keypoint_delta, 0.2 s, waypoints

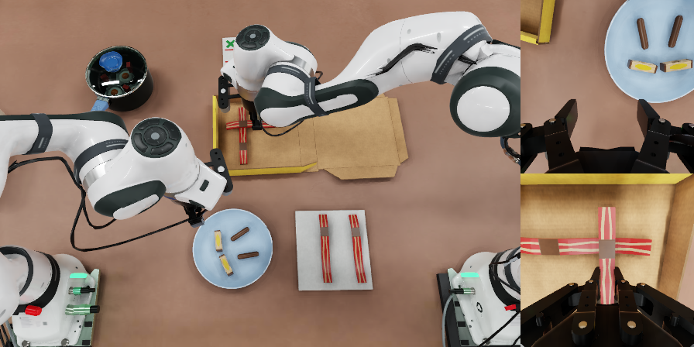R -24 1010 547, 0 100 -1, -5 1 100, 19. L -161 879 266, 0 100 0, 31 0 -95, 65. Camera 1032, -1 93 36, 100 1 0

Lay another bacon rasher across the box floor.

R499500502499501518500500487 L500500500499500505501500496
